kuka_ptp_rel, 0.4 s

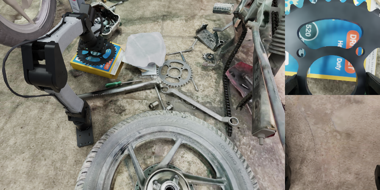R joints -14 76 99 -83 -6 -11, 273 -449 309, 50 -2 -87, -3 -100 1, 98. L joints 68 83 69 -54 -2 4, 120 708 151, 11 37 -92, 90 -43 -6, 79. Camera 184 6 779, 12 53 -84, 97 -24 -1

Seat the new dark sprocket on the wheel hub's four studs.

L: PTP_REL {A1 -7.82, A2 -1.89, A3 2.81, A4 -4.86, A5 1.88, A6 2.96}
L: GRIP(37.7)
